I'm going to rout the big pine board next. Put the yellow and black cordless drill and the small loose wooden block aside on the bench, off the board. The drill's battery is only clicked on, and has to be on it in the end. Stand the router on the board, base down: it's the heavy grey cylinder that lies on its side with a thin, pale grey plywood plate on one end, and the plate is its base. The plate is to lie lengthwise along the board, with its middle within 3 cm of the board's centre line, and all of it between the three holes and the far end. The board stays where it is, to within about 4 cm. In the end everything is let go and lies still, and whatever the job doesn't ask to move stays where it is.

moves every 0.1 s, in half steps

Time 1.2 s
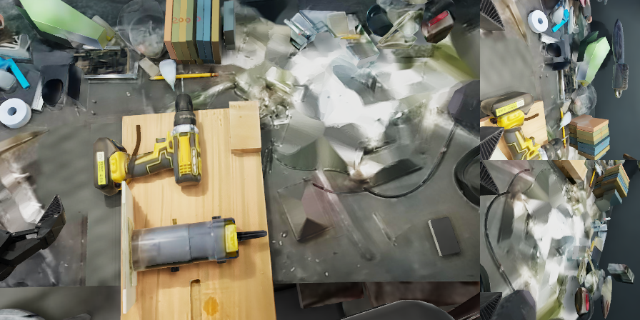C573 R607663296456562565584502554108e606623172 L414661289508559580600499491109e440649172

L509496529
L518492556
L518490550
L523492549498506504500
L530496558493508505500
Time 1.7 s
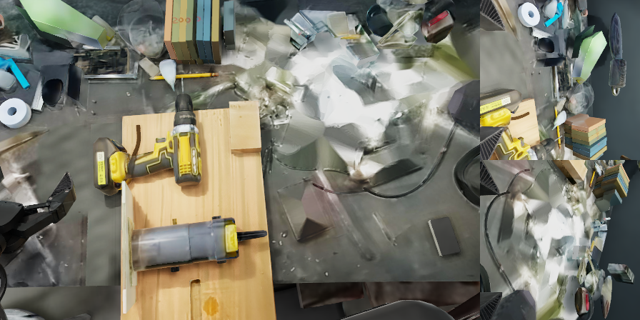C573 R607663296456562565584502554108e606623172 L418660299508561579599500489109e434650183

L528490554497508506500
L527494541491516509500
L530500538482524514500
L533496542482528518500
L536500540486532518500
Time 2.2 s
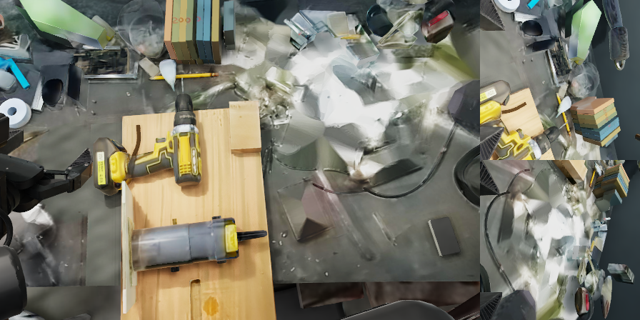C573 R607663296456562565584502554108e606623172 L425659310515570570595508471109e419645199

L524502523486516513500
L522502519484512512500e533512578
L546510523478520514500e522500591
L561514531474530519500e494476602
L567512534473534523500e474458602
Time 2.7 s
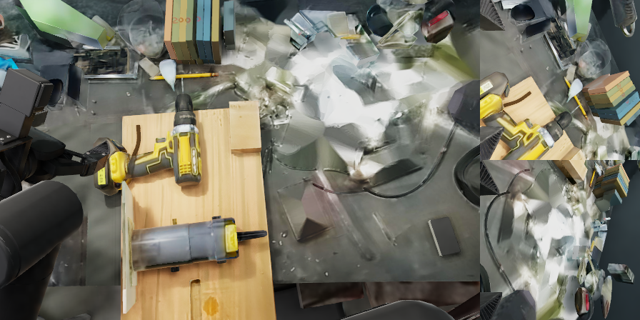C573 R607663296456562565584502554108e606623172 L431661314518580558589512456109e417643214

L551514528477532522500
L542514521480528520500
L541518515482528520500
L541520511482526520500
L540524503480526518500e485452557
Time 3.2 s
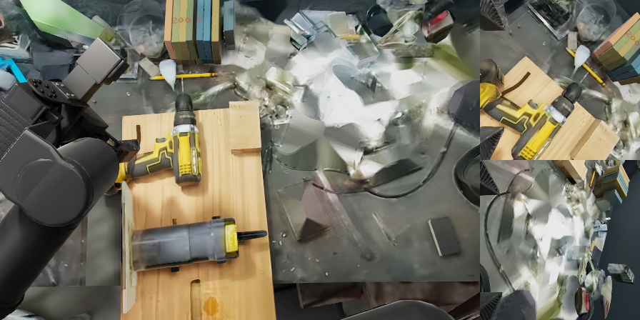C573 R607663296456562565584502554108e606623172 L445666318515593534570514430109e413631232

L538524500482528520500e488450555
L531526495482528520500
L533532490480528518500
L532534486480526518500
L528534481482528518500
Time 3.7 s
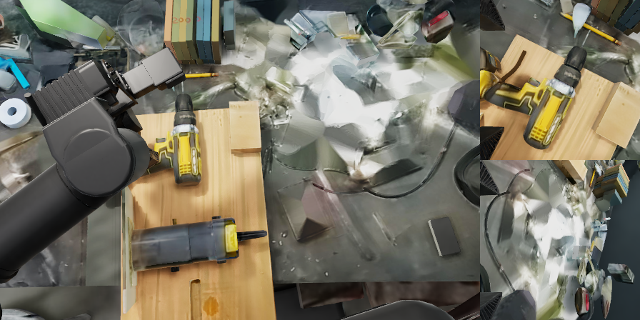C573 R607663296456562565584502554108e606623172 L454674315506599515549510413109e413622243

L522532480482526518500
L518530482484522514500e506472531
L512522487488518513500
L505510493495510507500
L505510493495508506500
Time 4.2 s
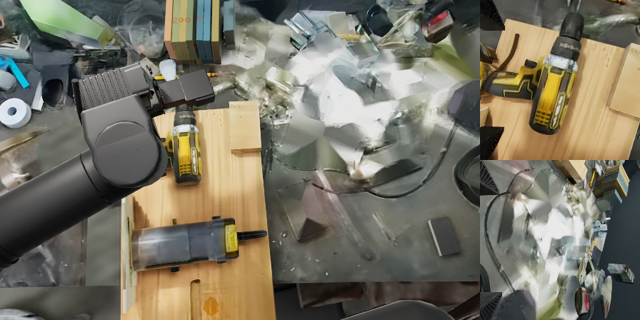C573 R607663296456562565584502554108e606623172 L457680311498600504535505406109e415618249

L505510491493508505500e500476516
L505512491493508505500e500470520
L502504496495508506500
L503508494495508506500
L505510493495508506500
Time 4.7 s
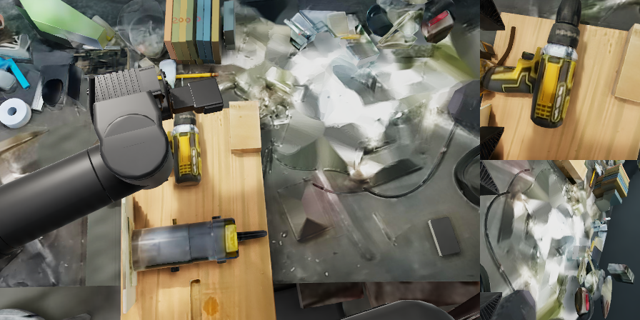C573 R607663296456562565584502554108e606623172 L458683309494600499528501404109e415614252

L505510493495506506500e502480514
L502506496498504504500e500476516
hold
hold
hold
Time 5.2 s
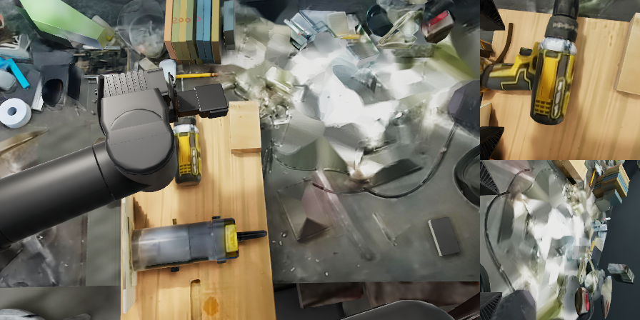C573 R607663296456562565584502554108e606623172 L458684309492600498526500403109e415611253

hold
L498530498500500500472
L496560498500500500472
L499550492496500500476
L501544494496500498481
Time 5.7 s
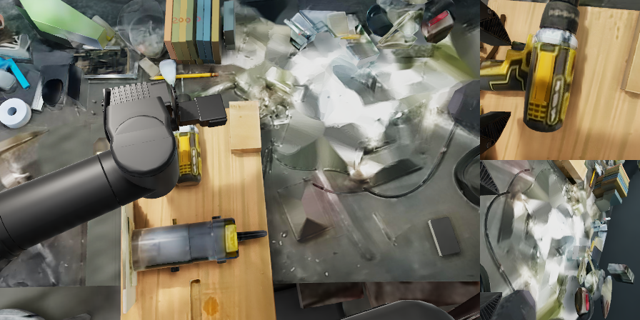C573 R607663296456562565584502554108e606623172 L457692309491600498526500403081e416616252

L500550502500500498490
L499546494498498500494
L501528494
L502510500500500498460
L502504498500500498460
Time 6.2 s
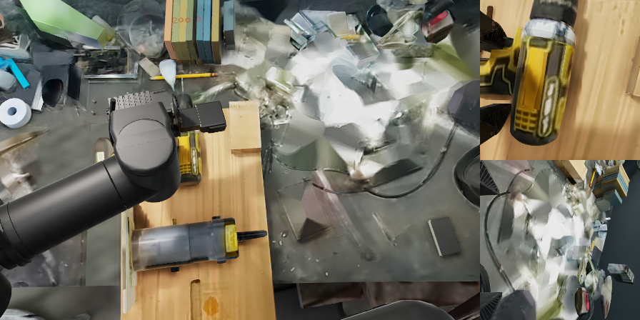C573 R607663296456562565584502554108e606623172 L457699309492600498526500403065e418620250

L500502498500500500460
L498502498500500500467
L498500502500500500471
L498500502500500500471
L498500502500500500471
L498502500
hold
L494456513
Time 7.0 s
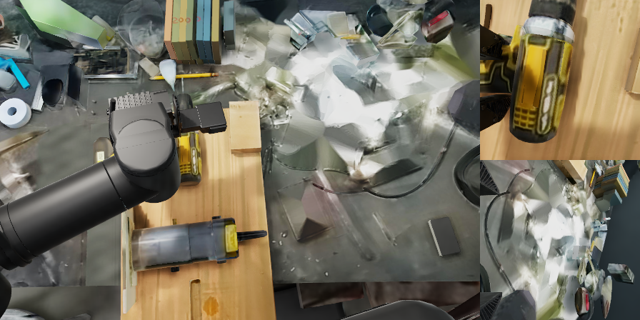C573 R607663296456562565584502554108e606623172 L457698308492600496526498403042e418619250

L493412527
L494424536
L498460532508500501490e496470516
L501490508e499486508
L501490510
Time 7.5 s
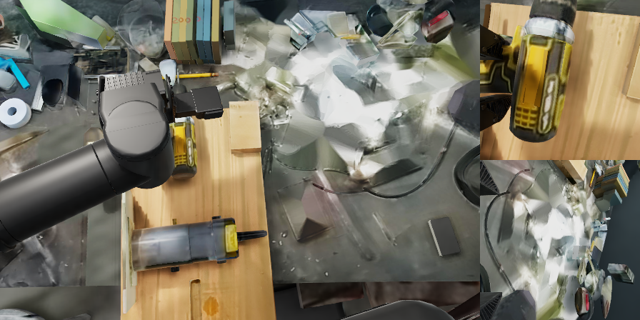C573 R607663296456562565584502554108e606623172 L456690310492600495526497403042e416613253

L502486514
L503488512
L503488512
L503488512
L503488512
L503488512
L503490510
L503492506
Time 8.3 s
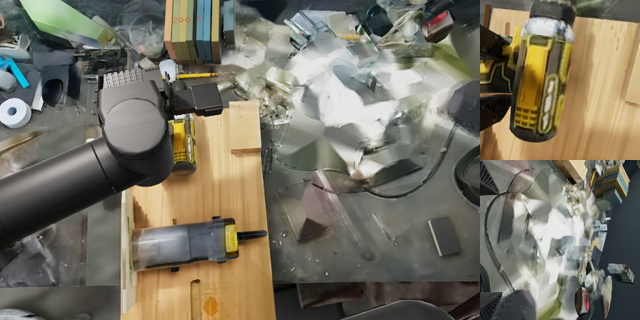C573 R607663296456562565584502554108e606623172 L456689311492600496526499403042e416613253

L504496504
hold
hold
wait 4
L469498506500492504490
L440496513499486508490
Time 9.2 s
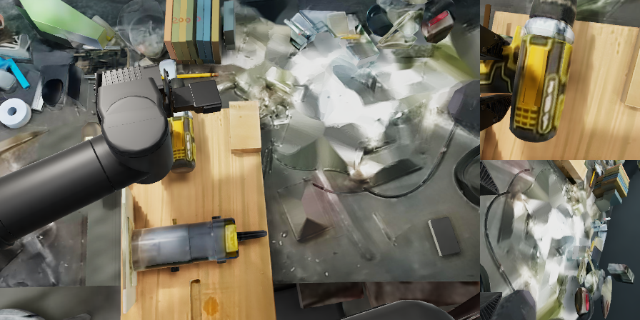C573 R607663296456562565584502554108e606623172 L454688313491600497528499404042e416612254

L447498510499488506490
L444500500497486508490
L437500491495484507490
L420500493495482509490
L419500487495482509490e475474493
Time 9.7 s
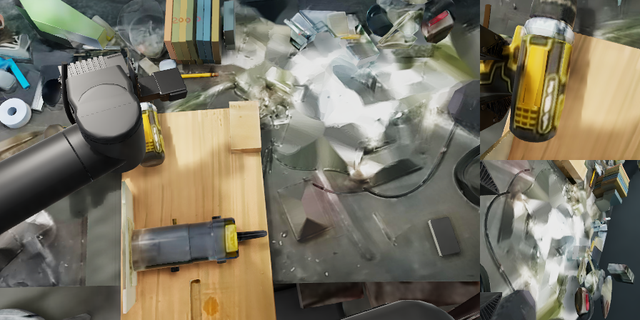C573 R607663296456562565584502554108e606623172 L438687313485599493541500409042e412609252

L424502479495482509490e475474493
L422500479497482510490
L422502475499488506490
L425506467498494504490
L430508464
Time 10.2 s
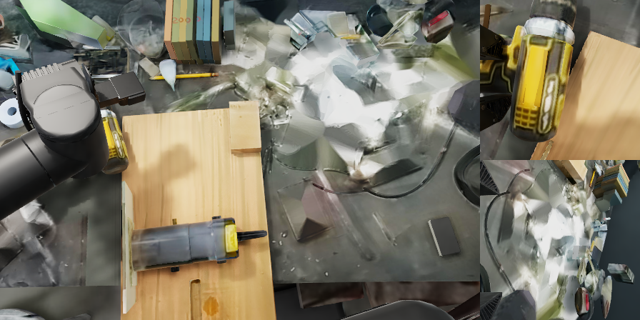C573 R607663296456562565584502554108e606623172 L420687308480598490549501413042e404605246

L436510460
L437510454
L437512450
L442518447
L448522442
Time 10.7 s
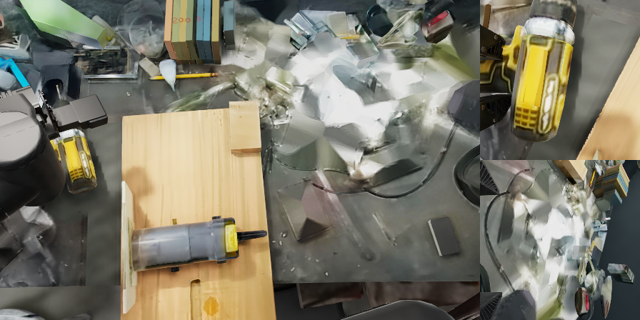C573 R607663296456562565584502554108e606623172 L405689298480598490549501413042e395604234

L453524440
L462532441
L470538444
L485542456
L492540469
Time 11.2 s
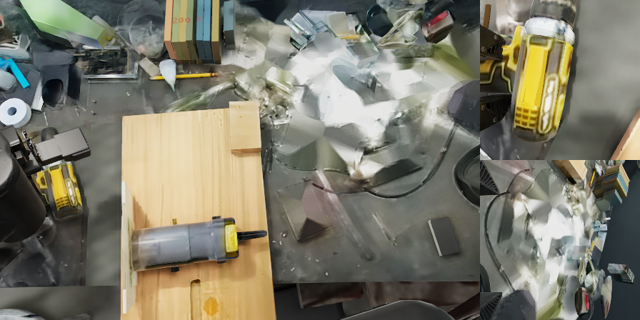C573 R607663296456562565584502554108e606623172 L398697287480598490549501413042e391606224

L496528485
L497520490
L499518494
L501520492
L499514490498498500534
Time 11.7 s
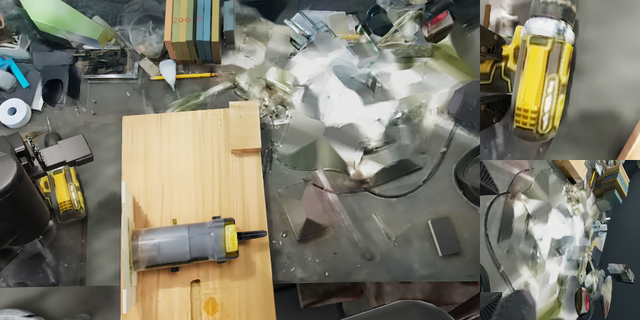C573 R607663296456562565584502554108e606623172 L398701287480598490550501413044e391608224

L499508492498498500534
L499506492498500500530
L502512484496500500512
L500512482
L500512482
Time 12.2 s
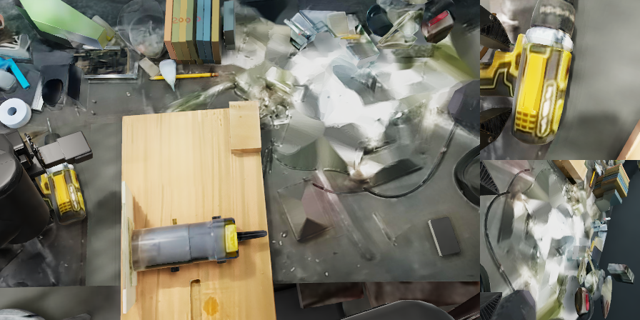C573 R607663296456562565584502554108e606623172 L398700288480598492550503413075e391607224

L500512482
L500512480
L504480482
L508450487
L507426493496500500534
L509418491496500500534
L503452490496500500526
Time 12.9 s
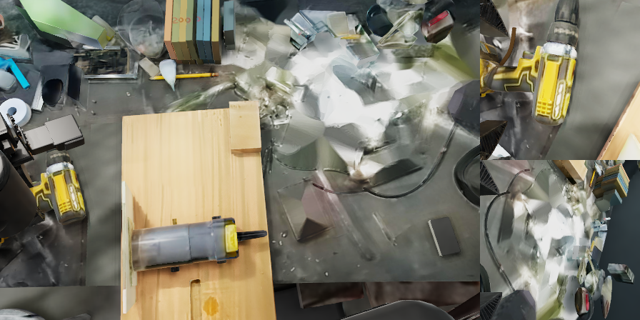C573 R607663296456562565584502554108e606623172 L400684290481598492550503413103e389601224

L499492488496500500510
L499514478494500499500
L499514478494498499500
L498514480494498499500
L498516480494500499500
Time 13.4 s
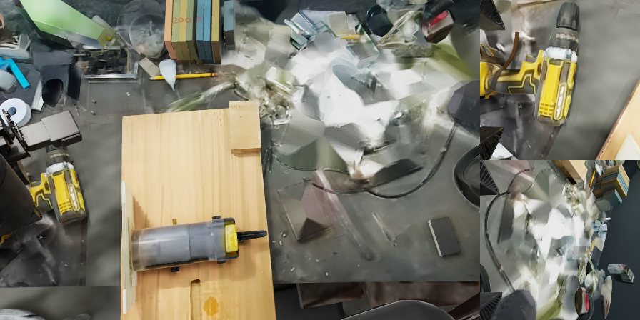C573 R607663296456562565584502554108e606623172 L400682290480598492550503413109e389600224

L500516480494500499500
L498514480494498499500
L498514480494498499500
L500516480494500499500
L500516480494500499500
L500516480494498499500
L500516480494498499500
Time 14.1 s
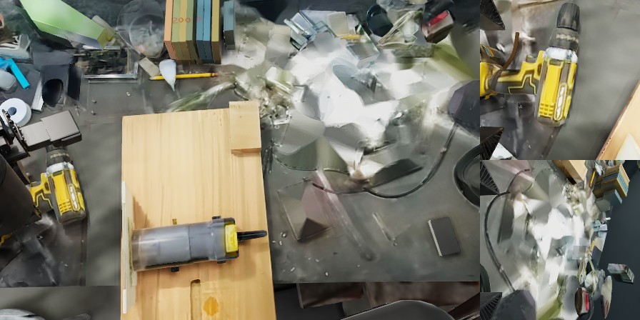C573 R607663296456562565584502554108e606623172 L400682290480598492550503413109e389600224

L500516480494500499500
L500516480494500499500
L500516480494500499500
L502516482494500499500e500502498
L505518489496500498500e502502502
L510520501498500496500e503500506
L515520512503502494500e505500511
L520522522505502493500e504498515
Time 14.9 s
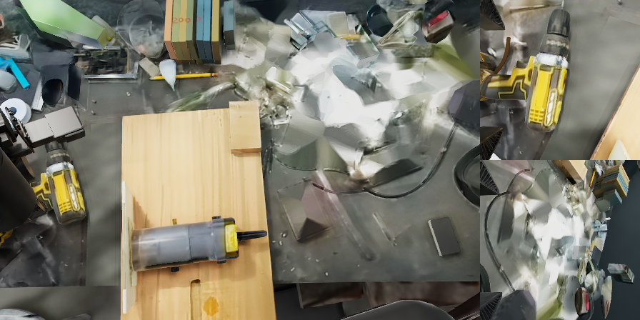C573 R607663296456562565584502554108e606623172 L402684294483598497549506413109e389599226

L525522527507500493500e506496519
L530520536509500493500e507494523
L534520536511500491500e509494523
L536518540513500491500e509492523
L540514541513498491500e509490525
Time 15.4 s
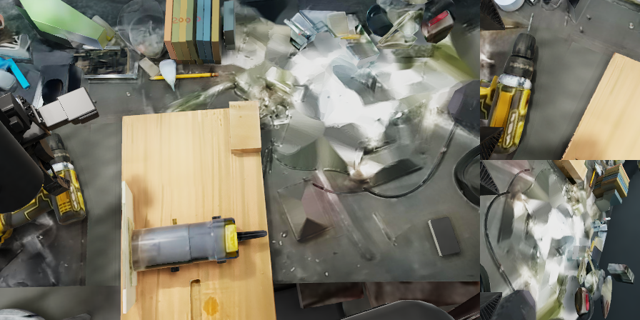C573 R607663296456562565584502554108e606623172 L409686306489599510549514414109e391597231

L543508543513496491500e511490527
L544504541513494491500e511488525
L544502539513494491500e511486525
L542498537513494491500e511484523
L539496533513492493500e512486521
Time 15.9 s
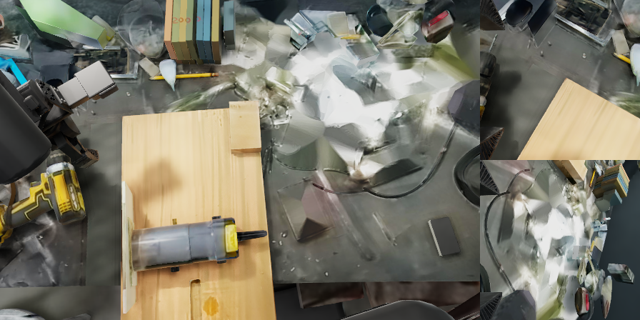C573 R607663296456562565584502554108e606623172 L421683321496597526555524420109e394593238

L535494526511490495500e512486521
L534494520509490495500e510486519
L526492517509492495500e508488515
L521496512506492497500e507490513
L516500504502492498500e507492511
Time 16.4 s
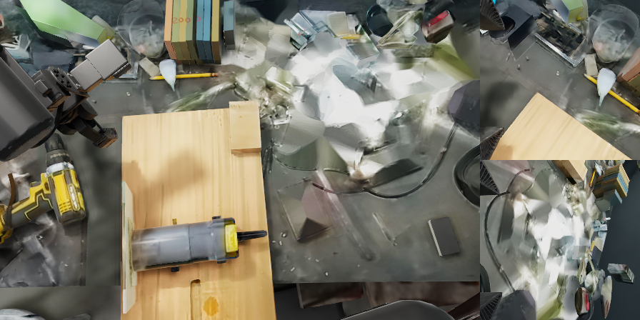C573 R607663296456562565584502554108e606623172 L429677330497592538562532428109e397589243

L512504497500494498500e507496509
L505510493e502498504
L499516488e502502500
L500518486
L498518484
L498518484
L498518484
L498518484
L498518484
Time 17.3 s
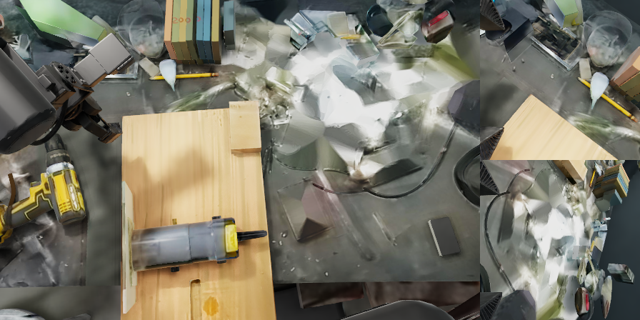C573 R607663296456562565584502554108e606623172 L431676331497592539564532430109e397588245

L500516486
L499512492
L496506496
L498504496
L500504496
L498504496
L500504496
L498504498
L500504498
L500504498
L500504498
L500504498
L500504498
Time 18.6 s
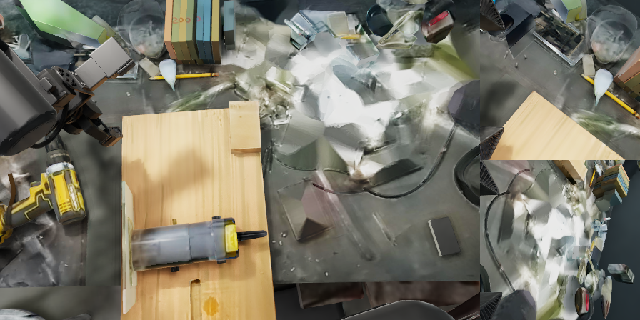C573 R607663296456562565584502554108e606623172 L430677330497593538564531430109e397589244

hold
hold
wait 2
L508502501e500502500
L525506509504502496500e504506504
L554510516509504491500e507512507
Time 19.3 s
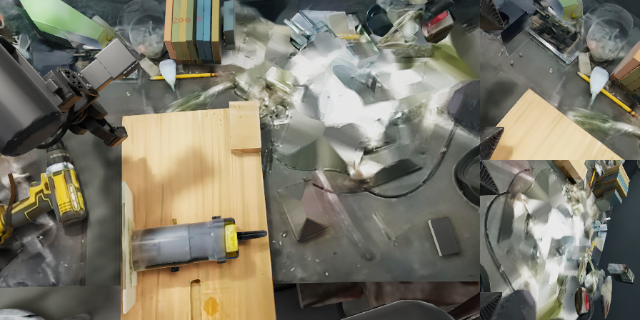C573 R607663296456562565584502554108e606623172 L434679331499592540564532430109e398590245

L580516523514506487500e513518512
L604520524516506484500e518526516
L622520524518502480500e522532517
L632516521521498476500e526538519
L639510518521494472500e530542518
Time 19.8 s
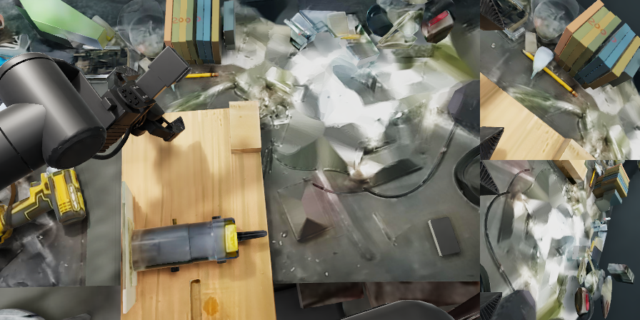C573 R607663296456562565584502554108e606623172 L462682339513582556569533436109e404597249

L636506512518488470500e532544516
L630502505516482468500e536548516
L617500501514474469500e539550515
L597504493507468471500e541550511
L582506483503464472500e541550509
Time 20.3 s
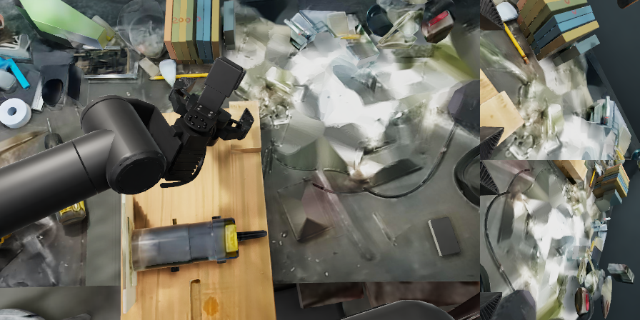C573 R607663296456562565584502554108e606623172 L491682340518569570589519458109e413609253

L561510479499460476500e540548505
L548518469492460479500e540546501
L535524462490460483500e536542498
L521526460487462486500e532536498
L515528457485468488500e529532495
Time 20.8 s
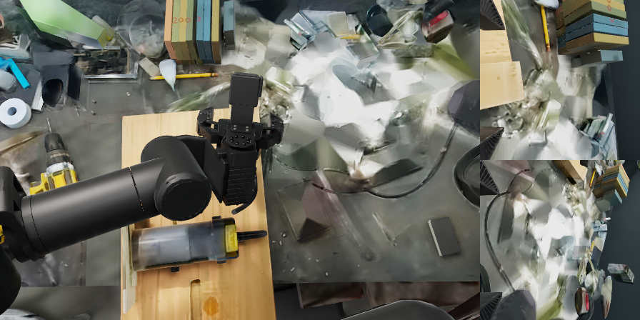C573 R607663296456562565584502554108e606623172 L499687332503572569600503492109e422619253

L511524461487474492500e523526495
L508518469489480495500e519518496
L506510483494488497500e512510499
L501502494e504504498
hold
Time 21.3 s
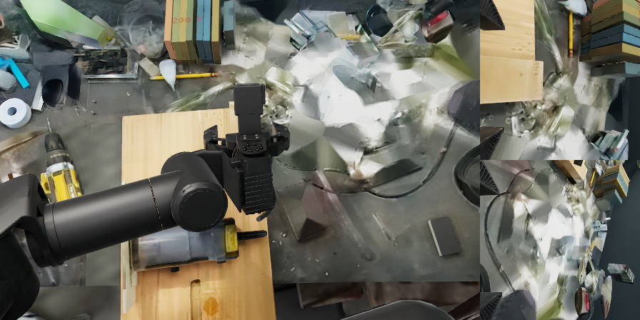C573 R607663296456562565584502554108e606623172 L500690327497576564600500505109e426623253

hold
hold
hold
L499516510500500500488
L498534520500500500488
L498542520498500500482
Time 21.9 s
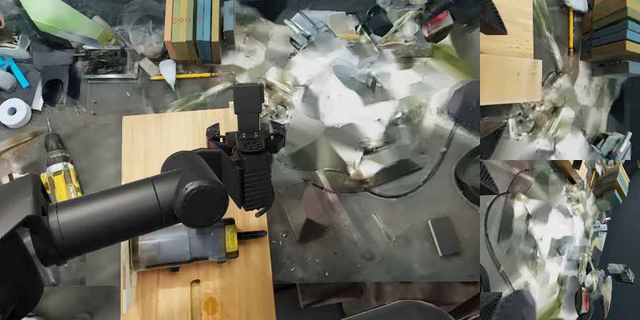C573 R607663296456562565584502554108e606623172 L500693329497576565600500505102e427623253

L500540518498500500487
L501526512500500500493
L499516506
L502506502500502500460
L502502500500500500460
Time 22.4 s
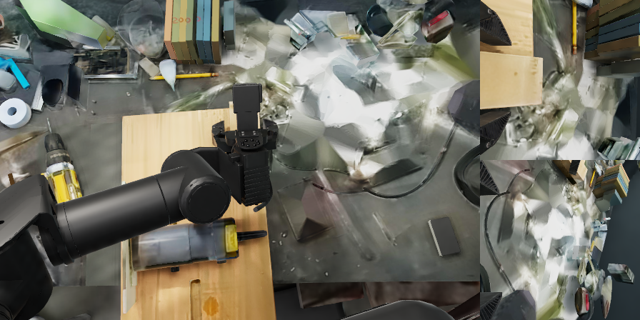C573 R607663296456562565584502554108e606623172 L500699331497577564600500505073e429625253

L502500500500500500460
L500500500500500500470
L502500500500500500472
L502500500500500500471
L502500500500502500471
L500470500
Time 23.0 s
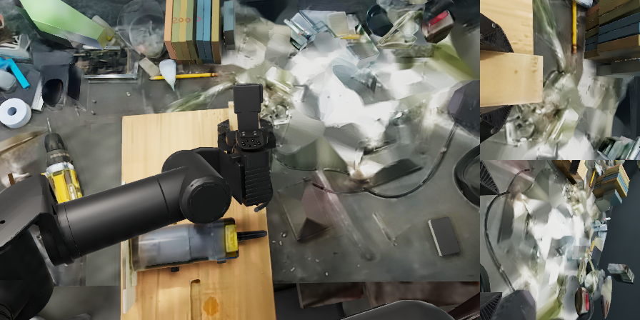C573 R607663296456562565584502554108e606623172 L500698331497577564600500504062e429624253

L500440500
L499450508
L499478510
L498498504
L498498502
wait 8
L525490497500514500490
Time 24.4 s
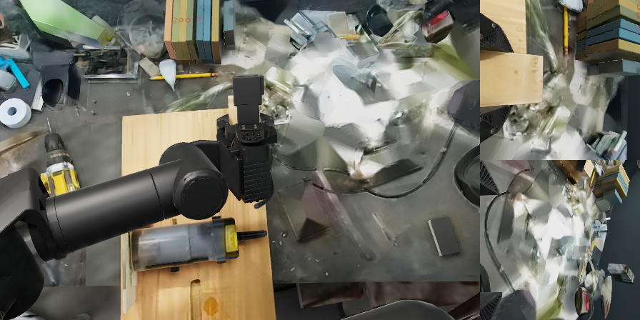C573 R607663296456562565584502554108e606623172 L500692331498577564600500504062e427622254

L549480492500528500490
L568486490500536500490
L574500486500538500490
L574514486502538500490
L570520488502538500490
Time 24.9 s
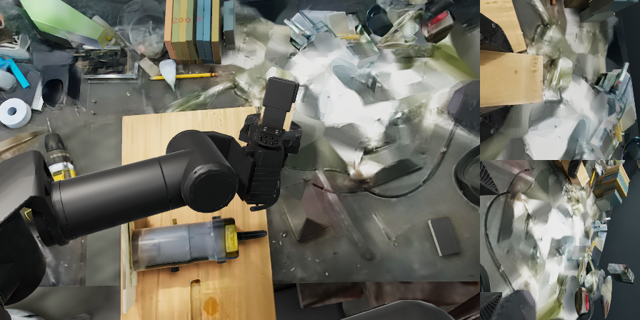C573 R607663296456562565584502554108e606623172 L516690328517576562597499474062e429618258

L566528487500538502490
L564532489500536502490
L553540490502526502490
L545548491502518502490
L529548491500508500490
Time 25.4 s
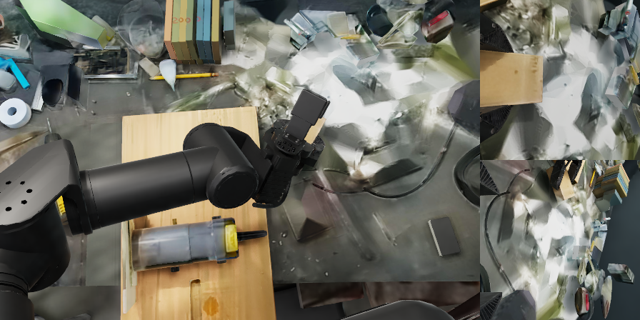C573 R607663296456562565584502554108e606623172 L532699326533576556586500449062e438617262

L517542492
L507530495
L507520495
L504510498500500500531
L504506496500502500531
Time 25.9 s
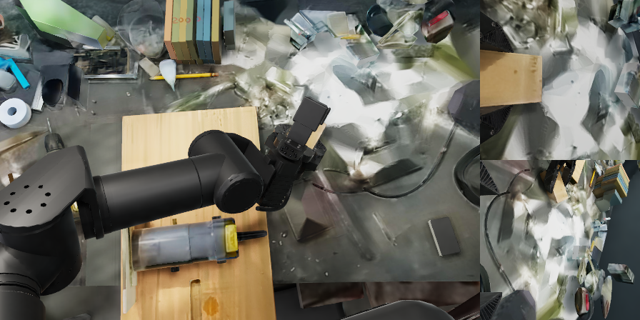C573 R607663296456562565584502554108e606623172 L533704326533576556586500449073e440620261

L504504496500502500527
L502504496500500502511e503510494
L502504496e503510494
L504502496
L502502498
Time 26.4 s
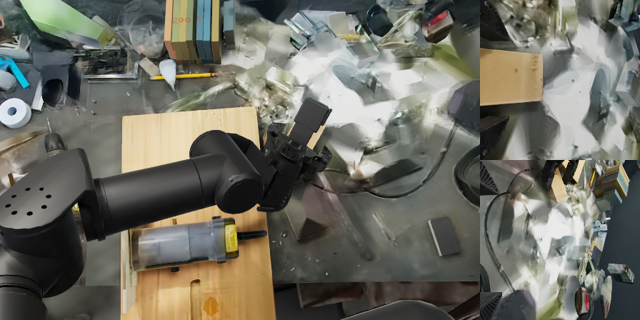C573 R607663296456562565584502554108e606623172 L533705325533576555586500449092e440620260

hold
L495470487
L491438477
L488410481500502498517
L486398482500502498517
L486392484502500498514
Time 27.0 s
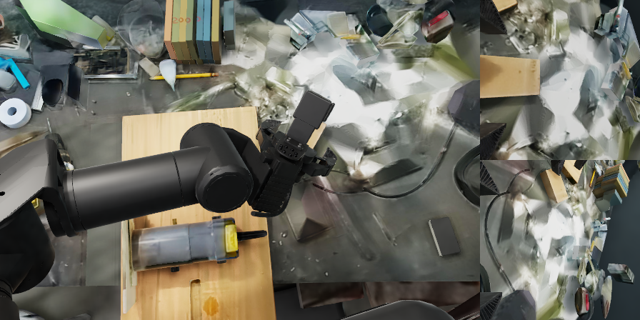C573 R607663296456562565584502554108e606623172 L530690320533577554586500448103e433615261

L488392482502500498506
L493436491
L498476502
hold
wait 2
L503500490500506504500e502492504
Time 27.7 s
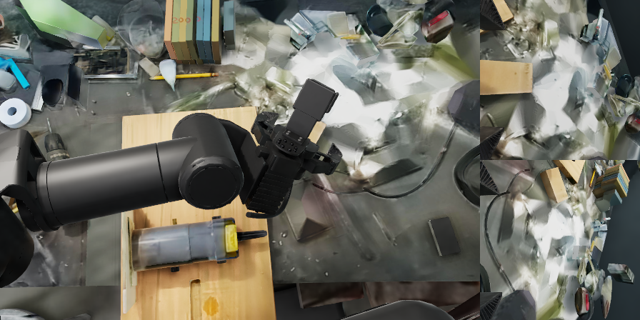C573 R607663296456562565584502554108e606623172 L529676318534576555586500448109e428610262

L514498465497522510500e504470515
L522494432494544517500e509442527
L509496402491560529500e514414536
L469504384485568541500e518390536
L418510376480570552500e521374531
